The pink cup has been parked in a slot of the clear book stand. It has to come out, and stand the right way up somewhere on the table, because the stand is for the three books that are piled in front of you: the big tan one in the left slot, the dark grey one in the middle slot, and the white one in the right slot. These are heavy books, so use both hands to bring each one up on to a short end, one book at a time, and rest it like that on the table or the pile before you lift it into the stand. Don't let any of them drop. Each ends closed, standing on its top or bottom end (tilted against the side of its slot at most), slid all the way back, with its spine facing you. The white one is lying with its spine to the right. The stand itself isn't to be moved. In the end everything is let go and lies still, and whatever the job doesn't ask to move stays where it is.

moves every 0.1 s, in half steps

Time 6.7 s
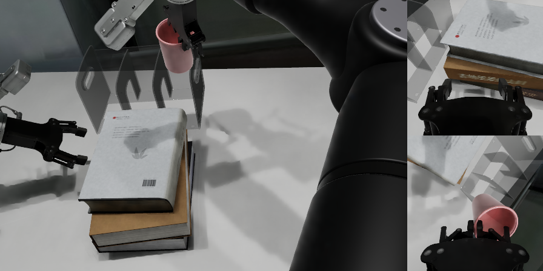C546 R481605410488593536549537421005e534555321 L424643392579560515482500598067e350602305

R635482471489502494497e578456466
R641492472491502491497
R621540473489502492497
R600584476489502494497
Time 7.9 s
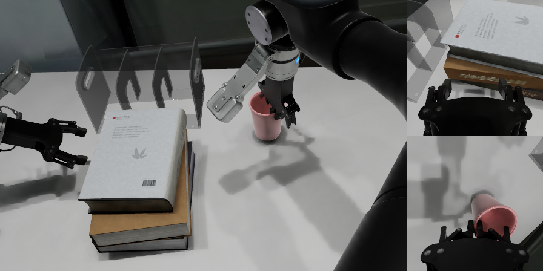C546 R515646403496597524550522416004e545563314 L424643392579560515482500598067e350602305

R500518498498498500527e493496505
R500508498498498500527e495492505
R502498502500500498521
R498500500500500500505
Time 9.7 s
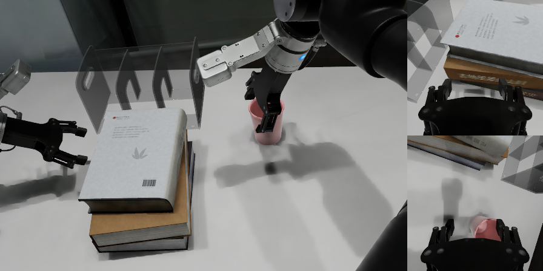C546 R503638397462591518514525404066e552565309 L424643392579560515482500598067e350602305

R454508467482540555500e535532462
R461508470484538551500
R459510468482538551500
R452514467482538551500
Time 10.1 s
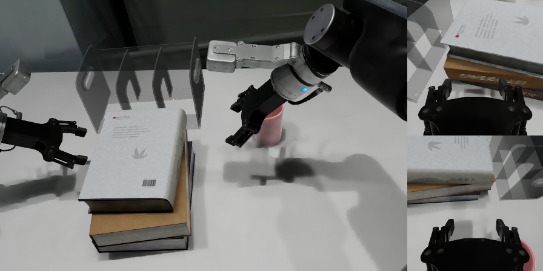C546 R494638392437575522483514403066e558571302 L424643392579560515482500598067e350602305

R446518468484538551500
R450526477490522530500
R457534486495506509500
R471514498
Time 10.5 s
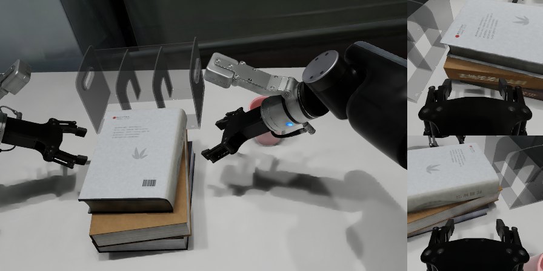C546 R483642388426561529464501407066e559580296 L424643392579560515482500598067e350602305

R490504500
hold
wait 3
R484498500 L514500498
R467498499498500502500 L528500496
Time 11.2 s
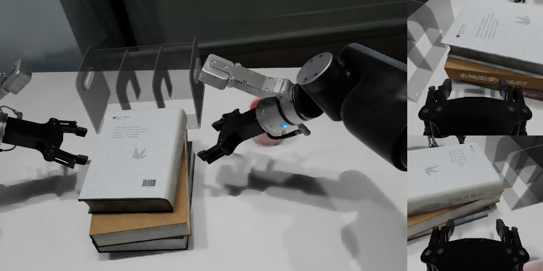C546 R481643388426561529464500407066e558581297 L425643392579560515481500598067e351602305

R459496498 L540500494
R464500500 L540500494
R472498500 L529498493e497492509
R478498499 L523498494e493488507
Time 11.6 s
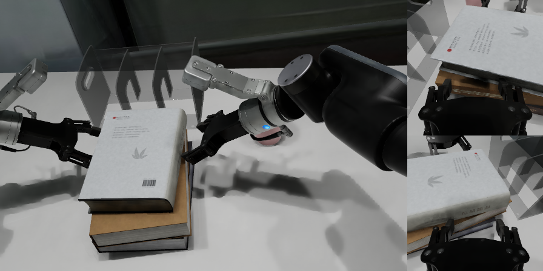C546 R475643388425560528464500407066e556582299 L432643392579560515481500598067e352602306

R483496497500498502500 L513498494500502500500
R481492495 L515494494500504498500
R475484494501496506500 L519488491499504496500
R469478493503494508500 L525482490499504494500
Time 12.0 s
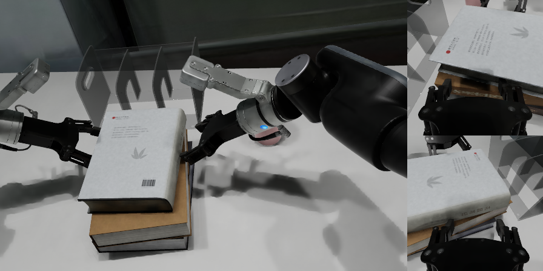C546 R474643388426560529464500407066e556582298 L432643391578560515481500598067e351601306

R469468493507494507500 L525472492503506493500
R470456492511496504500 L525462492509506493500e488488502
R472438492523498505500 L526444496523508492500e479486493
R472428490535498503500 L527436494533510493500
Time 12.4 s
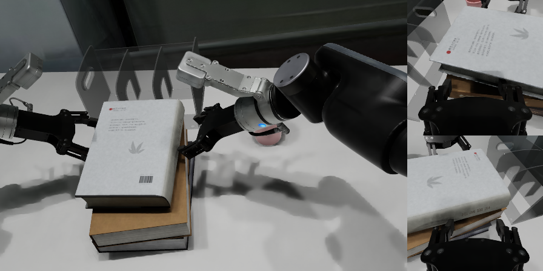C546 R474637389427558537462510408066e559581295 L432637393579558520483490598067e348599305

R474424486541498502500 L529432493539512490500
R473426484545498501500 L527434492543512489500
R473424480549500501500 L525432490547512487500
R472424478551500500500 L524434488548512486500
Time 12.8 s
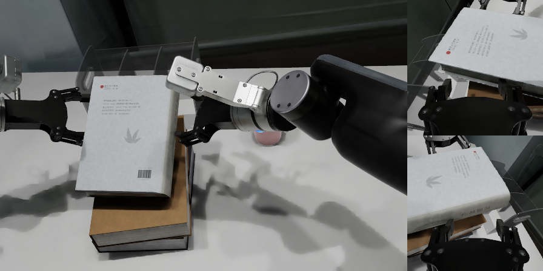C546 R475625389432546557459541419066e565579287 L433625394583545533486459590067e344599300

R470426474552500498500e518508459 L524436488550512486500
R469430472552500498500e513512464 L522438486550512486500
R469436468552500498500 L522442484552512486500
R471440468554500496500 L522446484552512484500
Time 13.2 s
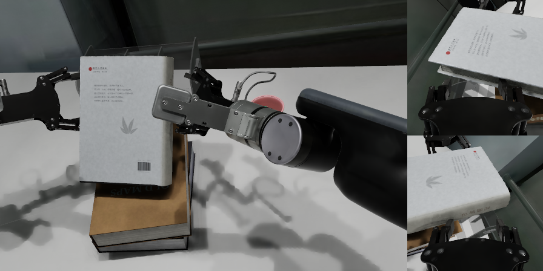C546 R475614388438524575459572443066e569581280 L434614395587525542488429569067e342600295

R468450466552500494500 L520454483550512484500
R468456466550500494500 L518462483550512482500
R470466466548500495500 L517470481548512482500
R471474468545500493500 L517476481546512483500
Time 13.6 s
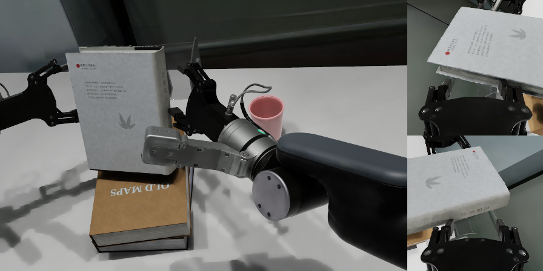C546 R475606385443500582465590476067e568583277 L434608394591502541484409539067e344604293

R469482472541500492500 L516482483542512483500
R472488476539500492500 L516486485538512482500
R474492478534498495500 L516490485532510483500
R474494478530498495500 L516490485528510484500
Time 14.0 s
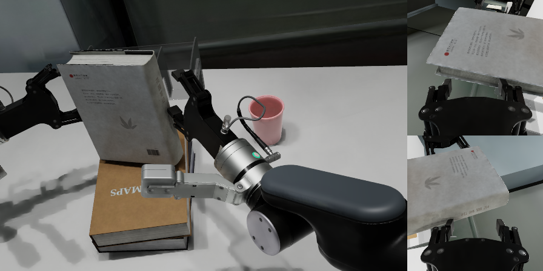C546 R474605382446482582472596502067e566588277 L433608393593485535479403515067e352610294

R475502482516496498500e484526500 L516496487516508487500
R476512488504494501500e488522498 L517504489505506493500
R480510491501494504500 L515504490501504496500e491490507
R482508491500496502500 L513504490e481484509
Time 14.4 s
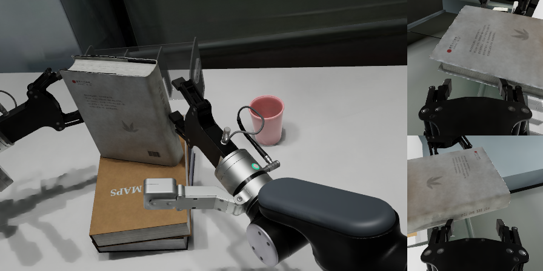C546 R474608382446479582473596507067e564591277 L433609393592480534475404511067e355611295

R482500491 L514506488
R482498491 L516504487
R480498491 L516502487
R480498491 L514502488
R482498489 L514502488
R482498489498494502500 L516502487
R482498489498494502500 L516502487
R482498489 L514502488
R487500492500496500500 L511504490500502500500
R493504495 L505504495
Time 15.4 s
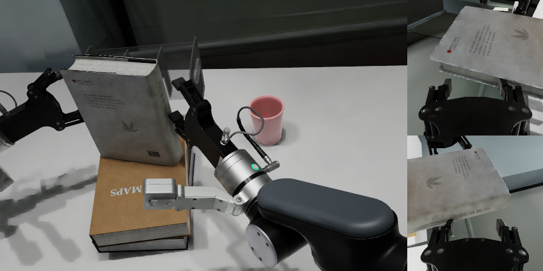C546 R474608382446479582473596507067e564591277 L433609394592479534475404510067e353610296

R501504494498498500500 L498502498498500500500
R509504493 L490502504e481482507
R520496487488500502500 L475512506490498502500e466472503
R528488484478498501500 L463522508481496505500
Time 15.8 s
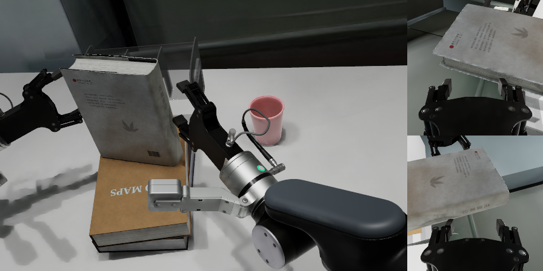C546 R476609380446484583472596500067e567588275 L430610394592481536475405515067e349606296

R507468481456494505500 L469548497457492509500
R487454482438494508500 L484564486437490510500
R473434480437492510500 L494580473429490511500
R473434480437490510500 L494576473429490511500
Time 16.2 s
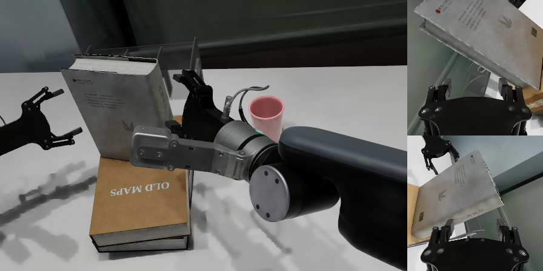C546 R474604376442520579467583454067e572578273 L425623394588506547477419554067e339599291

R473432484437490510500 L492574473431490511500
R474432490436492508500 L490570477431490509500
R472432500438492508500 L492570477431490509500
R471436509437492510500e463490589 L491566479431488509500
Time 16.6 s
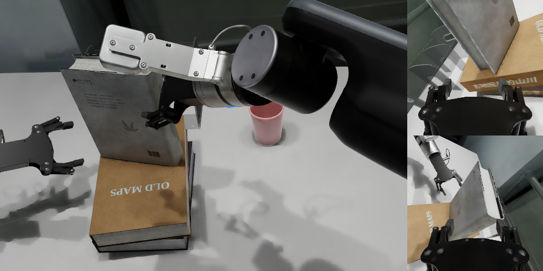C546 R469595372436553555467546418067e570572283 L422639389582537543475456586067e335594291

R464446532437494510500e442486610 L489562481431488509500
R457456549435494512500 L489562483433488508500
R462468553447496508500 L493548491446490506500
R470476553460498506500 L497536494460494504500
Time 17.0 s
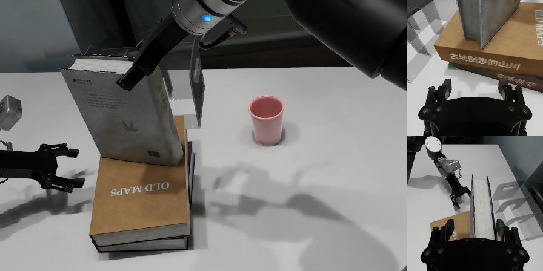C546 R461589380430566526469505405067e558567303 L420651386577558528469495595067e337594295

R483488533480498503500 L500518500480496503500
R494494515 L502504502
hold
hold
